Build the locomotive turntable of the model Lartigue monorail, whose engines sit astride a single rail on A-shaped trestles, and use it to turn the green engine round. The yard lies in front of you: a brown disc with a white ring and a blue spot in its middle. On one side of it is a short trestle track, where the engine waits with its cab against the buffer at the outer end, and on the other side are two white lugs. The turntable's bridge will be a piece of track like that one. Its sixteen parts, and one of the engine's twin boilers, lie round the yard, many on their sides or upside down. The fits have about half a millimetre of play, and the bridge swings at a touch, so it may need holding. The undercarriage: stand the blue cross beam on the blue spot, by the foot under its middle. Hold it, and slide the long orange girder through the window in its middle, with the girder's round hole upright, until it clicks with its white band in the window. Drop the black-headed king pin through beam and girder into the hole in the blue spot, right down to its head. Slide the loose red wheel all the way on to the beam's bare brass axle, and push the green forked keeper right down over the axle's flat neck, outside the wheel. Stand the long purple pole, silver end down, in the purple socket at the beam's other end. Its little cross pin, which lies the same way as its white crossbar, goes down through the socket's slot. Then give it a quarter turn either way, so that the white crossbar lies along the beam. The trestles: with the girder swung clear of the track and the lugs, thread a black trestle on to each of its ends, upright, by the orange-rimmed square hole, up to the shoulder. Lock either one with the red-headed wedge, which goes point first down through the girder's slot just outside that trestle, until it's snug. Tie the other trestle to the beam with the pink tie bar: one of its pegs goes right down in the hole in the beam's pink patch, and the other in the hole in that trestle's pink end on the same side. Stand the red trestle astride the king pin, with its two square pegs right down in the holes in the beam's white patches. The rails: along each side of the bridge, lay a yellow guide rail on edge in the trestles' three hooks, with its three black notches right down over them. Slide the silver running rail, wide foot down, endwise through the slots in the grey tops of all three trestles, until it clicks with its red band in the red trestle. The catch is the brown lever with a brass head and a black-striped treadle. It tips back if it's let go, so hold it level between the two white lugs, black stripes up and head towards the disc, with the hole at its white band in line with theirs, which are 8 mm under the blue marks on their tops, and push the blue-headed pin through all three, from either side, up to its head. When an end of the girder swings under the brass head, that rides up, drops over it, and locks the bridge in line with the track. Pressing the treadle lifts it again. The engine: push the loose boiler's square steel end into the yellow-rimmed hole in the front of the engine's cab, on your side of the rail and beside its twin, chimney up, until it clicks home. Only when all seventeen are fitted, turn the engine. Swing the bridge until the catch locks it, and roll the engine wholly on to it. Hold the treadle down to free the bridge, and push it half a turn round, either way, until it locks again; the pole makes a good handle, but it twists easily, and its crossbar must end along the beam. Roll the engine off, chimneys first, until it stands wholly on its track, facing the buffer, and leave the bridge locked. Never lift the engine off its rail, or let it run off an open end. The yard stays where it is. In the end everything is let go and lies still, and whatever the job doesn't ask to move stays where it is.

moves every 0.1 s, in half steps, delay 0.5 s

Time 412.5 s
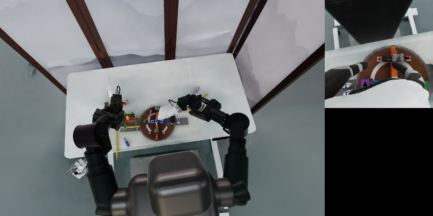C569 R499776329498586449400501505037e579711309 L436763368500600502511498599027e437673291

L485552508
L489546502
L493546507
L491550505
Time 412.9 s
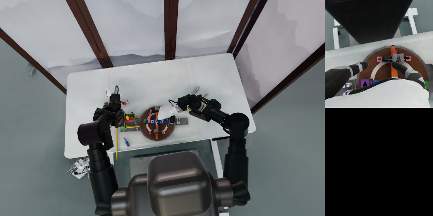C569 R499776329498586449400501505037e579711309 L432773373500600502511498599027e436682295

L493544503
L496532499
L499526496
L500522498
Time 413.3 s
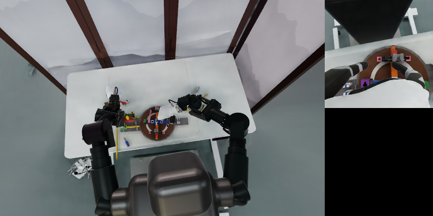C569 R499776329498586449400501505037e579711309 L429782376500600502511498599027e435692298

L500522498
L500520498
L502520498
L502520498
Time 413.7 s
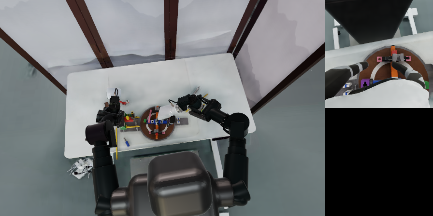C569 R499776329498586449400501505037e579711309 L427789377500600502511498599027e435699299

L503518496e488518498
L501512496e488512498
L492506497
L496504497
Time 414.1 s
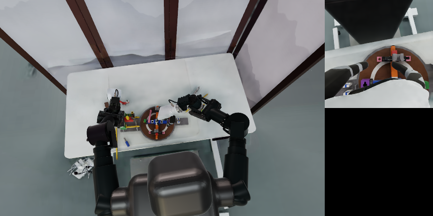C569 R499776329498586449400501505037e579711309 L427792377500600502511498599027e435702299

L498504498
L498504498
hold
hold
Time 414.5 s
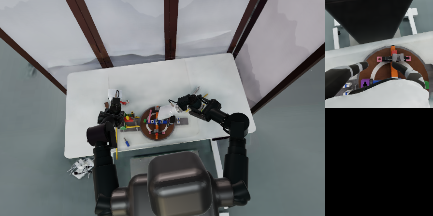C569 R499776329498586449400501505037e579711309 L427794377500600502512498599027e435704299

hold
L500506500
L500512500
L502518498
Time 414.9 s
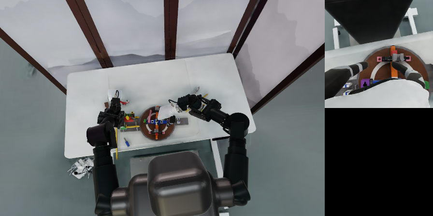C569 R499776329498586449400501505037e579711309 L427795377500600501511499599027e434705299

L504518499
L504514501
L504512501
L502508500500502500492
L500506500500502500492
L500504502500500502489
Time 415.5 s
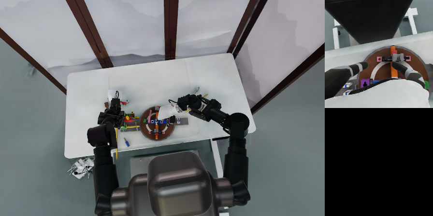C569 R499776329498586449400501505037e579711309 L427797377500600501511499599027e434707299

L500504502500500502492
L502502500500500500485e492506497
L500502500500500500487e490504498
L494502499500500500489
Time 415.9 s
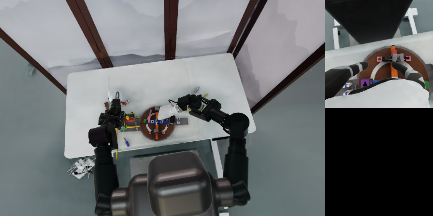C569 R499776329498586449400501505037e579711309 L427799377500600501512499599025e435709299

L496502497500500500489
L502502498500500500489
L502498498
L502492498
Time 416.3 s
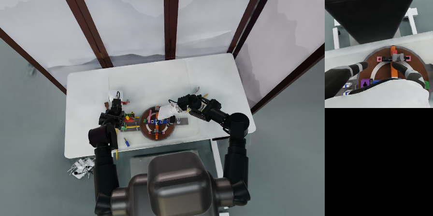C569 R499776329498586449400501505037e579711309 L427799378500600502512498599016e434710299

L500486500
L499478504
L499482506
L499490504
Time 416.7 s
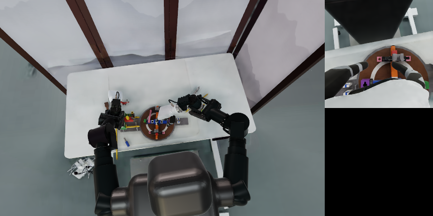C569 R499776329498586449400501505037e579711309 L427799378500600502511498599016e434710298

L500494502
L499494504
L499494506
L501494504
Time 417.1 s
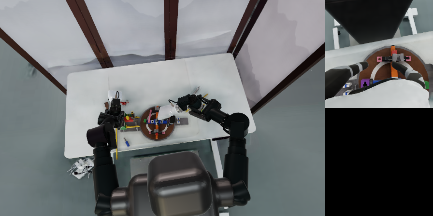C569 R499776329498586449400501505037e579711309 L427798377500600501512499599015e433708299

L501496504
hold
hold
hold
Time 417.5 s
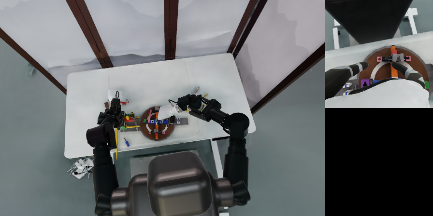C569 R499776329498586449400501505037e579711309 L427797377500600501512499599015e433707299

hold
R510500502500506500500 L502488498501502496490
R520500503500512500500 L505476497503504492490
R528500504500514500500 L502468498505504493490
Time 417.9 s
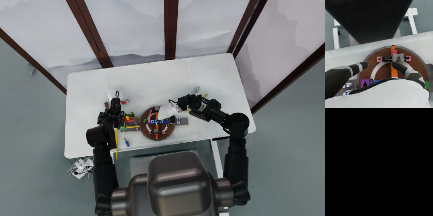C569 R499776329498586449400501505037e580711308 L427796378500600502512498599015e433707298

R526500504500512500500 L502472500505504493490
R526500504498510500500 L506474499505504493490
R528502503498508500500 L511474496505504493490
R530502505500508500500 L513472494506504491490
R530500505500510502500 L513472494506504491490
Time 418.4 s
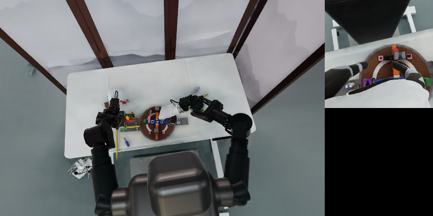C569 R501776330495586450401500510037e583711308 L428794377503600503513497599015e432704298

R530500505500510502500 L511472496504504490490
R530500505500510500500 L513472496504506490490
R521500506500506500500 L509478497505504495490
R522500504498506500500 L511482496505502495490
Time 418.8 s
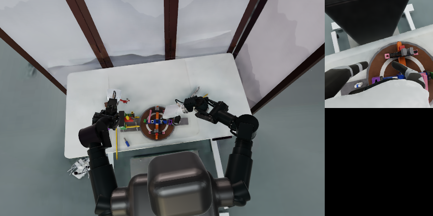C569 R506776330492586450401501517037e588710306 L430789376509599506516493598015e429699297

R524500504498506500500 L517480493503504492490
R528502504500506500500 L517476493504504490490
R528502504500506500500 L517476493506504491490
R528500503500506500500 L517478493505504493490
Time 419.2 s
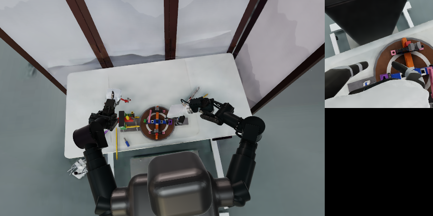C569 R512775331489586451403500522037e594710304 L432784375515598508519489597015e426695295

R528500504500506500500 L517478493503504492490
R528500504500508500500 L519476493505506493490
R518500503 L511484496503504494490
R516500503 L511488494503502494490
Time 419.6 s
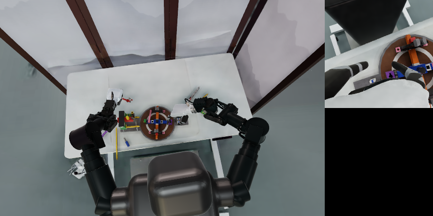C569 R516775332487586451403500526037e597709302 L436780374521597511521485597015e424692294

R518500503 L517484493503502492490
R522502504 L522482491503504492490e480496489
R524504504 L522480491505504493490e478498486
R524502504 L514488488503502492490
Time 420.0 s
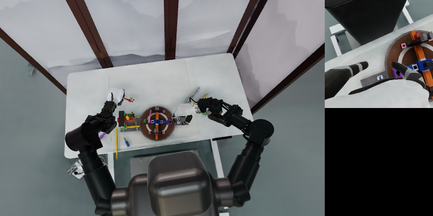C569 R521775333485586452405500530037e600709300 L439776372526596513524481595015e421689292

R523502506 L516488488503504492490
R523502506 L520484489503504492490
R518502503 L515486494503502494490
R510502502496504501500 L515488494503502494490
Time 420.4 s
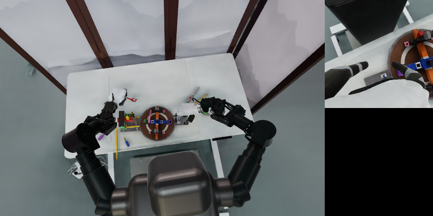C569 R524774333485586452405500530037e602708299 L444773371531594514526477594015e419688291

R504502501491506503500 L520486491503504492490e480506489
R502504500489508502500 L524486490503506492490e476508486
R500502500491506503500 L514494486503502492490
R498502498491506505500 L518494487503502492490
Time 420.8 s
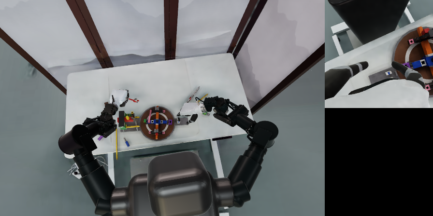C569 R528774334485586452405500530037e604708298 L447770369536592516527474593015e417687289

R498502498491506505500 L522490487503504492490
R500504498489504502500 L522488487503504492490
R498502500493502503500 L515492492501502494490e480514489
R496502499493504503500 L515492492503504494490e478518488
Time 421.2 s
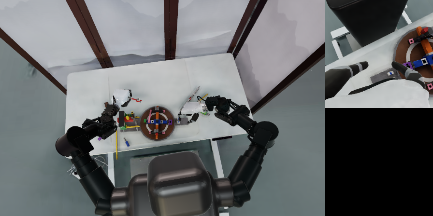C569 R529774335481584448406500534037e604708297 L452767367541589517528469591015e414687287

R496500499491506503500 L510500487501502492490
R498502500491506503500 L521498485501502492490
R498502500491506505500 L526492488504504490490
R498502500489506504500 L524494488504506490490e481522491
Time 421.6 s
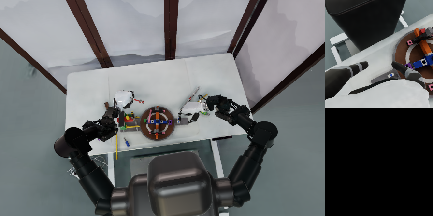C569 R529774335477580444407500538037e604709298 L457764365547587518529466589015e412688286

R498502500489506504500 L523494485503504492490e478526488
R498502500491504503500e498518498 L515502484501502492490
R498502500491504503500e498520498 L521500485501504492490
R498506498487506504500 L524498488503504492490
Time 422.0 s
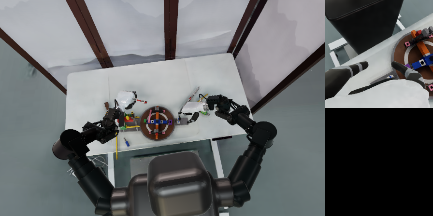C569 R528774335473576441409500541037e603710298 L461763363551584519530462588015e410690285

R496504499487506504500 L527498486504504490490e485530492
R496502501489506504500 L527500484504506490490e482538489
R496500499491506505500 L517508484501504492490
R496502499489506504500 L521504485501504492490
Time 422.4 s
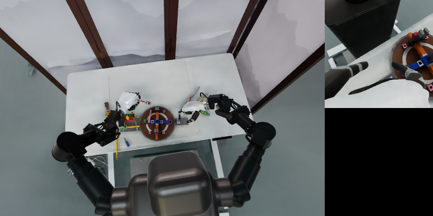C569 R528773336469572438410500545037e603712298 L466761361557580520530457585015e407694283

R498502502491506503500 L520500489501504492490
R496502501491506503500 L522502487501504492490e487538490
R496502501489506504500 L524502488504504490490e486546488
R496502501489506504500 L517516483502504490490
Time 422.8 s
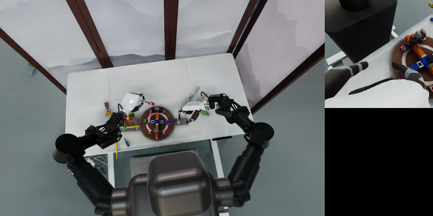C569 R528773336464566434413501548037e602714298 L472759359563575520531452582015e405698282

R496500501489506504500 L523510483502504490490
R496500501489508504500e499522496 L527502486504506490490
R498502502489506504500e499524496 L524504488503506492490e494542489
R500510498487506504500 L522506489504506490490e492554485
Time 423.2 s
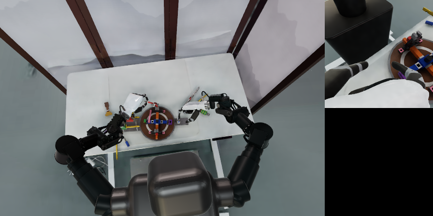C569 R527773337460561432415502552037e602715298 L477757357568571520531447579015e404703282

R496504501487508506500 L516522486500504488490
R493502503485508506500 L523520483502506488490
R495502503485510504500 L527510486506508487490
R496502501489508504500 L520508489504506490490e503548484
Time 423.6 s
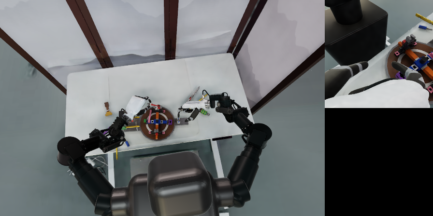C569 R526772338454555430417503556037e601718298 L482757354573565520530443576015e404709281

R495502503483510507500 L518512491505508485490e504566476
R491500507474516510500 L518526487508510477490
R491504505481510505500 L514526488505508485490
R493504503481510507500 L507514493499502494490
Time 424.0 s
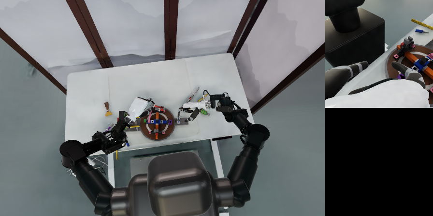C569 R526772338448546428421505561037e600721298 L486759352579558518529438573015e403717279

R489498508474518512500 Le499528482
R490502509470520511500 Le500532478
R489502508468518511500 L499514496
R489500508470518511500 L498510498
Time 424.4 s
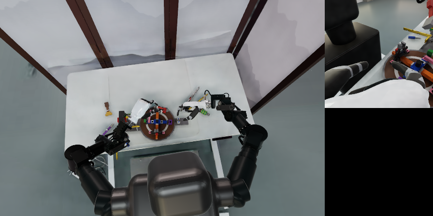C569 R524772340440534428426510566037e599723298 L490760350587548516526430566015e405728276

R487500508470518511500
R489502506470518511500 Le502530478
R489502506470518511500 Le502536474
R487500506470518511500e500502498 L499514496
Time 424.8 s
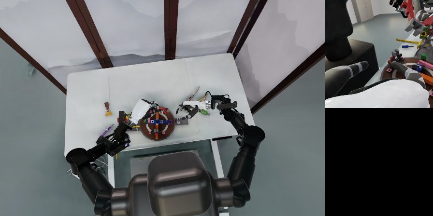C569 R522770342429515431433517573038e597726297 L491761350587546516525429566015e405733274

R485500506470518511500e502500498
R487494508472518512500 L497496504
R489496506472518512500 L498496502e505526481
R496502501483510505500 Le506530479
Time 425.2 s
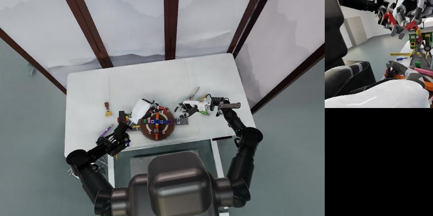C569 R520769345419494441442528577038e596729297 L491760350588546516525429566015e406735272

R496502499485510506500 L501508496
R491496505478514509500
R492500499481512507500 L497496504
R494498499485510506500 L498496502
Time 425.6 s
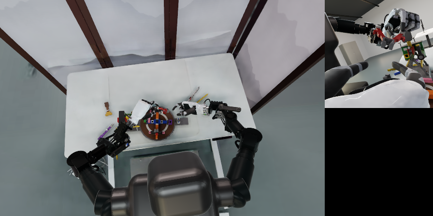C569 R516768347414474456449540577038e597730296 L491760350587546516525429566015e406737271

R494500499485508506500 Le507520485
R494500499485508504500 Le507522485
R492500499487508504500 L502506498
R496498497489506504500
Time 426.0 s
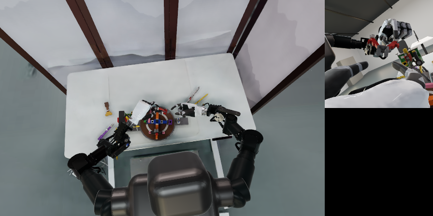C569 R515767348412464468454547575038e598732294 L491761350588546516525430567015e406739269

R496500497493504503500 L498496502
R496500497 L498496502
R494498499496502501500
R494498499 Le506514491
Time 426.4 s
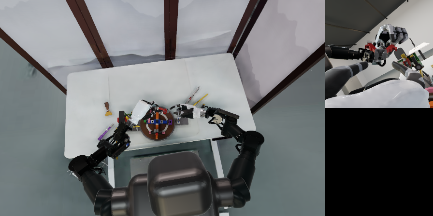C569 R513766348412458478457553573038e599732293 L491761350587546516525430567015e407742267

R494498499496502499500 Le506514491
R494496499496502501500 L502504498
R494496499
R494496499498502502500
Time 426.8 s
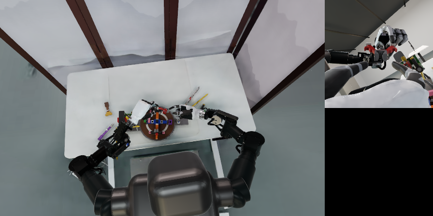C569 R512766348412456482457555572038e600733292 L491761350587546516525430567015e407742267

R492496497496504501500
R492496497
hold
hold
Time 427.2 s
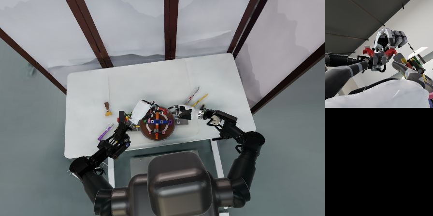C569 R510765348412455484458557571038e600733292 L491761350587546515525430567015e408743266

hold
hold
hold
hold
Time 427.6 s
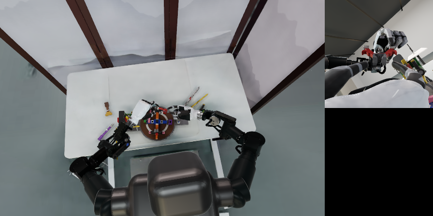C569 R509764347412454486459558570038e600733292 L491761350587546516525430567015e408744266

hold
R494496499
R486492498
R484488497
R486488498500500502500
R488492498500500502489
R492496499500498502489
R492498499502498502487
R492500499502500500492
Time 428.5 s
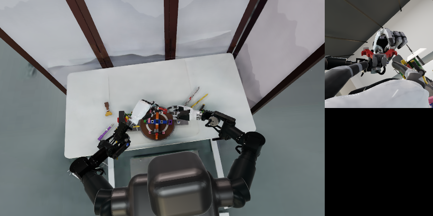C569 R508764347412454487459558570038e600733292 L491761350587546516525430567015e408744266

R494498497500500500478
R496498497500498500480
R497498495500498500482
R497498495500498500482
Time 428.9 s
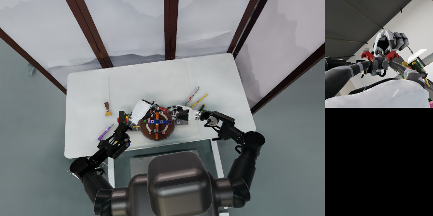C569 R506763347413453488459558570028e600732292 L491761350587546516525430567015e408744266

R496498497500498500482
R496498497
R498498498
hold
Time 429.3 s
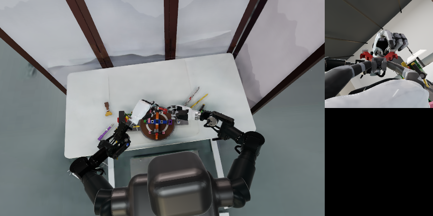C569 R506763347412453488459558571022e600733293 L491761350587546516525430567015e408744266

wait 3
L500500500500500500514
L500500498500500500508
L499500496500500500519
R500504502 L497498493500500500516
R503504505 L499498496500500500508
R503504505
R503504505
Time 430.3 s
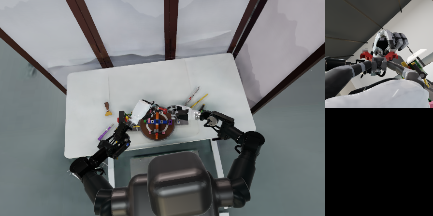C569 R506762347413453487459558570022e600732293 L491761350587546516525430567016e408744266

R504502503
hold
hold
L495494493
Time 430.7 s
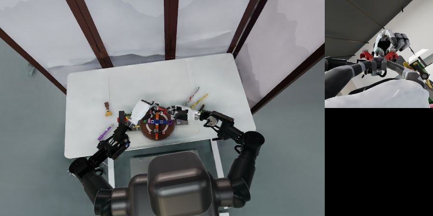C569 R505762346413453487458558570022e599733293 L490761350587546516525430567029e407744265

L489486490
L484484489
L484482487e485496481
L488488488e490500484
L486494488498498500500
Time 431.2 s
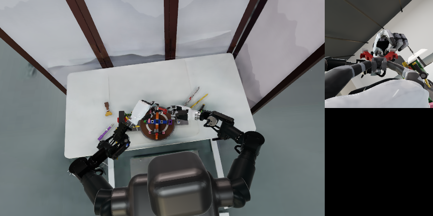C569 R505762347413453487459558570022e599733293 L490761349587546516525430567029e407743265

L480492487496494499500
L476488486496492499500
L476490484496494499500
L476490486496494497500
